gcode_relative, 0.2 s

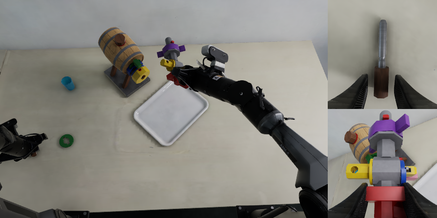R 406 -65 272, 65 58 -49, 15 -73 -66, 42. L 255 469 24, 15 10 -98, 51 -86 -1, 34. Camera 2 -4 857, 44 -1 -90, -3 -100 0

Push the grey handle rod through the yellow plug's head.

T1 G91 G1 X0.0 Y0.0 Z0.0 A0.0 B0.0 C0.0 S28.3
T2 G91 G1 X0.7 Y0.5 Z-3.8 A0.0 B0.0 C0.0 S34.0
